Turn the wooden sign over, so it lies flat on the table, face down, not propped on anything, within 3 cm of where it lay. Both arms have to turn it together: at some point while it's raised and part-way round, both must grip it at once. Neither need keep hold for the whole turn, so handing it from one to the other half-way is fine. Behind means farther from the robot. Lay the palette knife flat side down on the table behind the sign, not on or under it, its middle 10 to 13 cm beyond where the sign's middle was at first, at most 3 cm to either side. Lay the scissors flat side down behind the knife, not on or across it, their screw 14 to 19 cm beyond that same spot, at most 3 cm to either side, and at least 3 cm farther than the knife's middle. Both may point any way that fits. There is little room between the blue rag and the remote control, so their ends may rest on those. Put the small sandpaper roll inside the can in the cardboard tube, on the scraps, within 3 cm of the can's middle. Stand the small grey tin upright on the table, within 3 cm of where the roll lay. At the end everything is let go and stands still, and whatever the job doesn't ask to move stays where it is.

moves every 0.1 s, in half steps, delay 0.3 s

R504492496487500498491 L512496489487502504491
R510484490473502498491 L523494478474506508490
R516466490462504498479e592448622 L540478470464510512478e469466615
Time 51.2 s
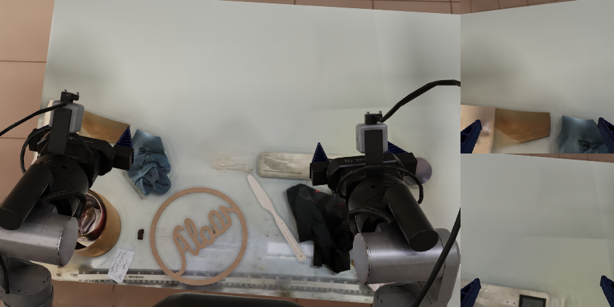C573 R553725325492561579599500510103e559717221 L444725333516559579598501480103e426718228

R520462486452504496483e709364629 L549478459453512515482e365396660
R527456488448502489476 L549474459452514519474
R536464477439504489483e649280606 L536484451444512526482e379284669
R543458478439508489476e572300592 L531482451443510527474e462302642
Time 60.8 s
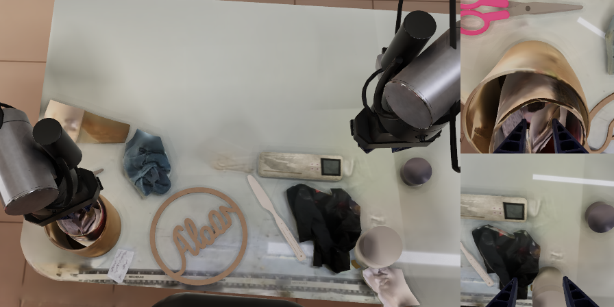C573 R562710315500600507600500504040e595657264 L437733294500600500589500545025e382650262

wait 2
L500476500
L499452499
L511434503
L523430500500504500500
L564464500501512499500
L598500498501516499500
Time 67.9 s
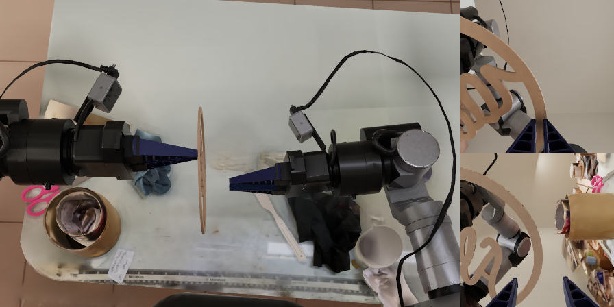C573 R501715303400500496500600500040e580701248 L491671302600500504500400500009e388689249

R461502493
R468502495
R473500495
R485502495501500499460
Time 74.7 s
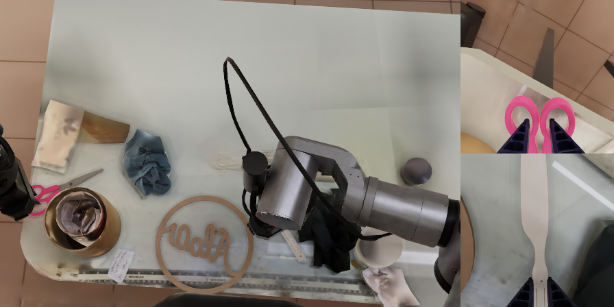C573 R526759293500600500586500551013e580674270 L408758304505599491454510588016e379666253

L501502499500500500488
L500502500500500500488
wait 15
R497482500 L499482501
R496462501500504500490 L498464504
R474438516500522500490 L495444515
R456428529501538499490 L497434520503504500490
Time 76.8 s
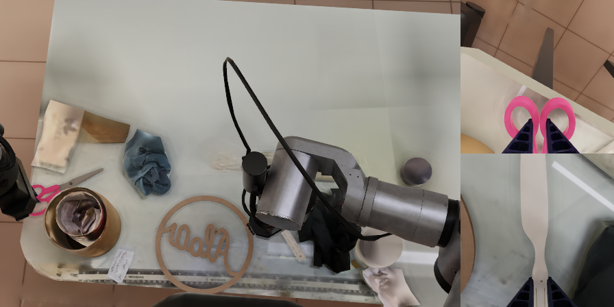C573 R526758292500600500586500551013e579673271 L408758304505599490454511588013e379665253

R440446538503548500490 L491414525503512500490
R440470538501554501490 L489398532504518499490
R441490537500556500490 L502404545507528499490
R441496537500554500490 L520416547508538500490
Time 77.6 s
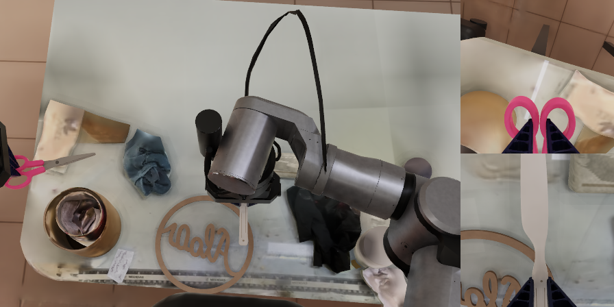C573 R505746302500600499599500487013e562671278 L410730314502600492483508598013e381657260

R445504536500556500490 L553472538507546499490
R444504534500556500490 L552470536506546497490
R450512531500554500490 L552470536504546499490e539478540
R456524529500552500490 L553472538506546500490e540472539
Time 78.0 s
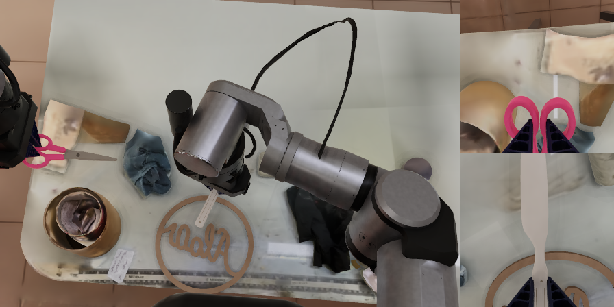C573 R492748309500600500585500448013e549671280 L420725321500600495519505598013e388657268

R477538516500538500490 L549472539507544499490
R494546508500524500490 L550472538507544499490
R504542502500512500490 L539476529504534499490
R503530500 L532480522503526500490
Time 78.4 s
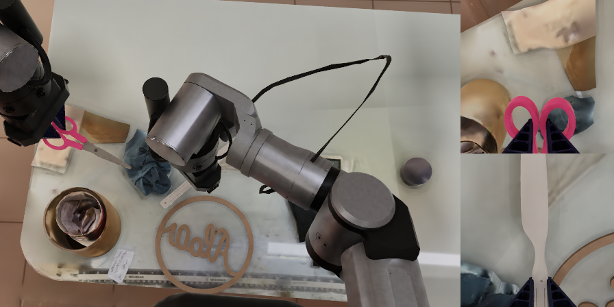C573 R483752314500600500562500422013e538672279 L431720328500600498552502586013e396655276

R501514501 L514488512503512500490e511478509
R503504500 L507492504e501480501
L494494503
L500494503
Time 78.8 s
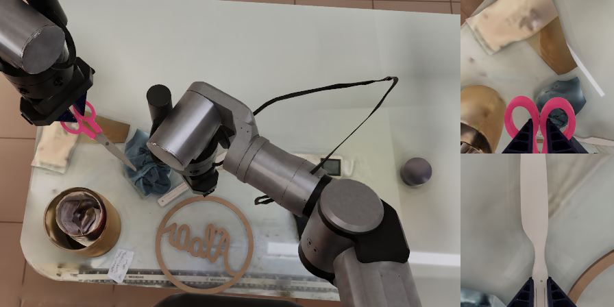C573 R483759314499600500558501419013e536675277 L437718332500600500567500574013e402654280

L500494503
L500494503
L501496501
L501496501
hold
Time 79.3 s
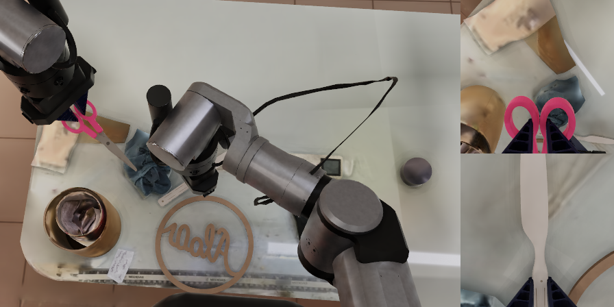C573 R483759314499600500558501419013e536675277 L437717333500600500567500574013e402652280

hold
hold
hold
R503500500499500499514 L513502502501512501490
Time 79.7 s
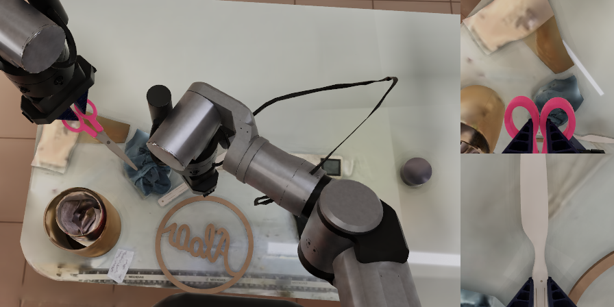C573 R483759314499600500558501419013e536675277 L437717333500600501567500574013e403652280

R503500500499500499509 L524504505503524503490
R501500499500500500506 L542508507504538504490
R501502499 L551510510507548504490
R501478499 L559510510508552503490e529490516
R503454500 L556510510508552506490e531488515
R527440505501510504509e558472517 L556510510508552506490
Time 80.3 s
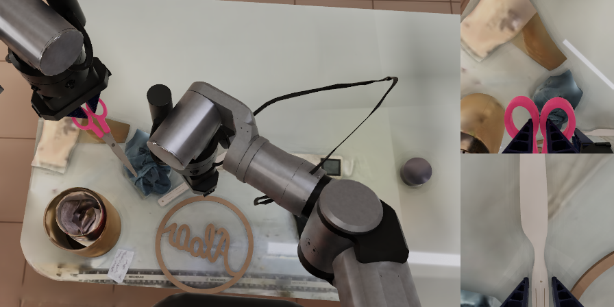C573 R483759314499600500558500419021e538674278 L444718335498600504584499554013e406652282

R555442505501518510510e596478513 L562514510508552506490
R595454506501526513521 L565516510508552506490
R606462498500532517516 L571520510507552504490
R617464498498534518524 L579526513507550504490
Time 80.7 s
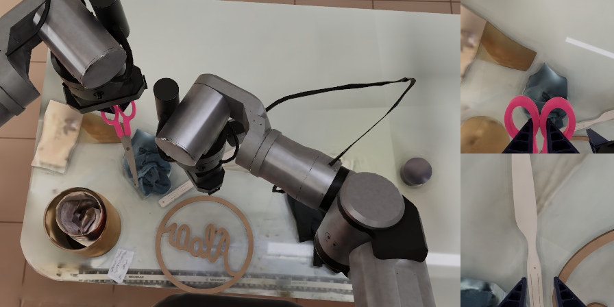C573 R489751314498600500553501415027e546672279 L455719337498599511597500523013e412651285

R615462498500534520517 L585532513508550506490
R616468503501536518529e619508433 L596540513508550506490
R617472501501536518522e605508424 L603546515507548504490
R617482501500534517511 L597552515507544504490
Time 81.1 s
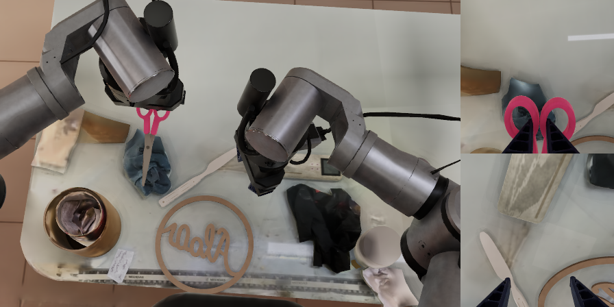C573 R512743314487599500531504405056e574671274 L470724339500598517599503485013e422654288

R614488504501532516500 L585554516507540504490
R612498504500530514500 L554560510504530504490
R612504504500530514500 L527564505503520503490
R613510505501530513500 L506564500503512503490
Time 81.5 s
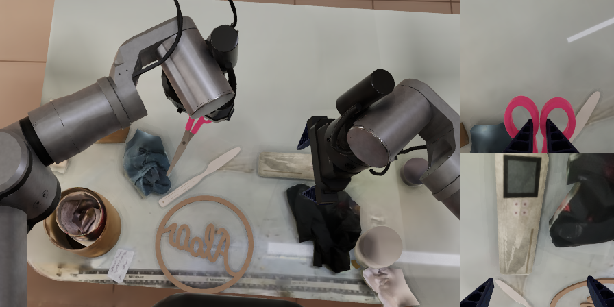C573 R537739314476597505505506400081e596671259 L491734342504597523587508452013e437658290

R616514505500530511500e529506444 L502560496501508501490
R613514505500530511500e521510452 L499548499e510534490
R613512505500530514500 L499540501e513530490
R616512508501530513500 L501540501
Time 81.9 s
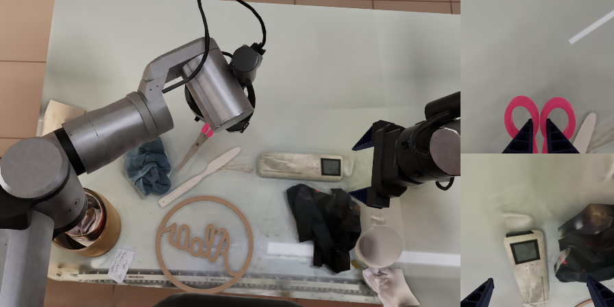C573 R564742314467594511481505402081e607669245 L497747344506597525579510440013e445665289

R619514508500532511500 L501542504
R596510505500526511500 L499538501
R573506504500520508500 L497530500
R535502505501510504500 L496518498
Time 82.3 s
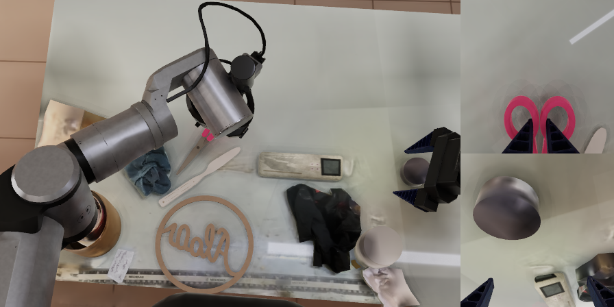C573 R584745315462591517464502407081e609671238 L497754344506597525579510439013e447669287

R508494509 L497508497
R497492508 L497506497
R497494508 L497506497
R497494508 L497506497
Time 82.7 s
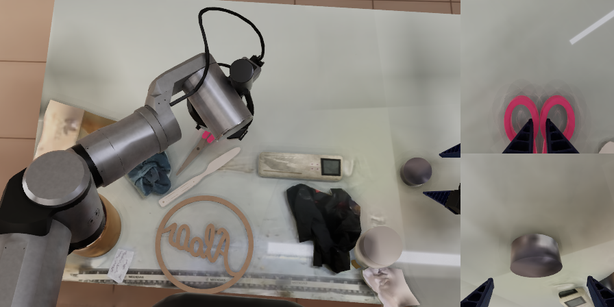C573 R596747314460590520454500411081e609671238 L497758345506597525579510439013e449672286

R497494508 L497506497
R497496506 L497506497
R498498504 L497504497
L497504497
L497506497
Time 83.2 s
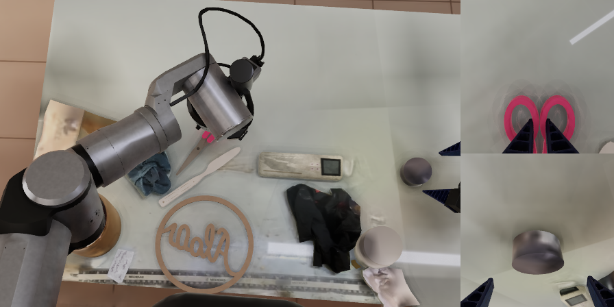C573 R596746315460589521454500411081e609671238 L497758345506597525579510439013e449672286

L497506497
L497504497
L497504497
R493514504 L497506497499502501514
R484528510 L497506497499502501513
R481540510 L500504497499500501510
